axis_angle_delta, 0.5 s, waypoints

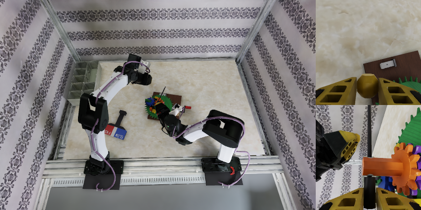R 294 18 138, 91 40 -13, -7 -16 -99, 12. L 452 77 159, 44 -43 -79, -43 -87 23, 21. Camera -177 22 957, 50 0 -87, -2 -100 -1

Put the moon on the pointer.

right position: 0.0 0.0 0.0; gripper: 0.0
left position: 0.5 -8.5 -1.4; rotation: -0.85 0.53 0.05 24.2; gripper: 1.0
